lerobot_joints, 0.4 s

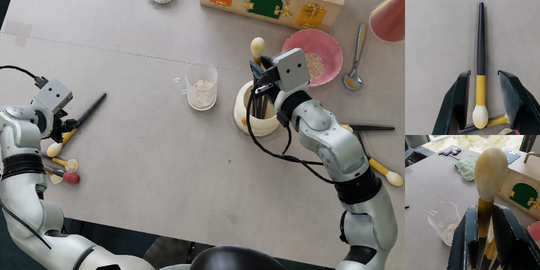R joints -76 -31 33 11 67 48 -7, 415 36 223, 66 66 -34, 69 -72 -8, 13. L joints -34 77 -18 42 -22 32 -67, 270 390 57, 40 -21 -89, -40 -91 4, 30. Camera 91 54 908, 24 6 -97, 25 -97 0
{"right_j1.pos": -76.2, "right_j2.pos": -30.6, "right_j3.pos": 33.1, "right_j4.pos": 10.6, "right_j5.pos": 67.0, "right_j6.pos": 47.7, "right_j7.pos": -6.6, "right_grip.pos": 16, "left_j1.pos": -33.6, "left_j2.pos": 76.8, "left_j3.pos": -18.0, "left_j4.pos": 42.2, "left_j5.pos": -22.3, "left_j6.pos": 32.2, "left_j7.pos": -67.5, "left_grip.pos": 36}

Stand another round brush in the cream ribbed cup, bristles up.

{"right_j1.pos": -66.0, "right_j2.pos": -30.6, "right_j3.pos": 37.3, "right_j4.pos": 7.5, "right_j5.pos": 60.9, "right_j6.pos": 38.7, "right_j7.pos": -4.6, "right_grip.pos": 0, "left_j1.pos": -38.3, "left_j2.pos": 66.7, "left_j3.pos": -19.7, "left_j4.pos": 57.5, "left_j5.pos": -18.2, "left_j6.pos": 20.5, "left_j7.pos": -64.7, "left_grip.pos": 35}
